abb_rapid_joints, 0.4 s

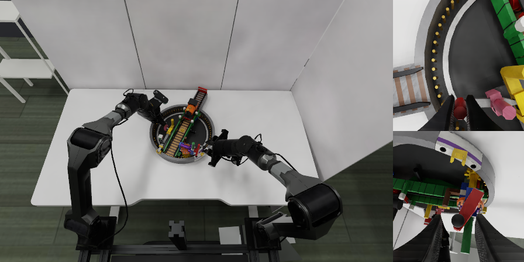R joints 24 84 -44 50 27 93, 284 -96 146, 36 54 -76, -91 37 -17, 31. L joints -19 123 -93 -11 45 31, 459 115 71, 25 -25 -94, -69 -73 2, 10. Camera -106 -36 939, 51 -2 -86, 1 -100 3
T_ROB_R: MoveAbsJ [24.0,84.4,-43.7,50.3,27.4,93.1], vmax, fine, tool0;
T_ROB_R: g_MoveTo 30.9;
T_ROB_L: MoveAbsJ [-19.1,122.7,-93.1,-11.2,45.0,31.4], vmax, fine, tool0;
T_ROB_L: g_MoveTo 10.3;

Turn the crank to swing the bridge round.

T_ROB_R: MoveAbsJ [24.9,86.9,-44.1,54.0,25.5,89.7], vmax, fine, tool0;
T_ROB_R: g_MoveTo 30.8;
T_ROB_L: g_MoveTo 5.1;
